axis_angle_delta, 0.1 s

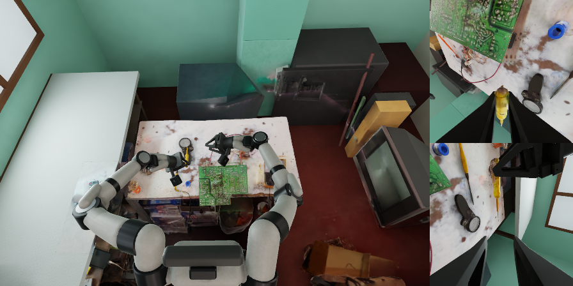R 531 9 231, 13 87 -47, 7 47 88, 32. L 472 124 171, 30 -55 -78, -7 80 -60, 15. Camera -83 -45 1239, 53 2 -85, 0 -100 -3

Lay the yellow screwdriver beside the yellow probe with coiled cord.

right position: 0.0 0.0 0.0; gripper: 3.4
left position: -0.2 2.7 -2.2; rotation: 0.99 -0.15 0.01 6.4; gripper: 0.0
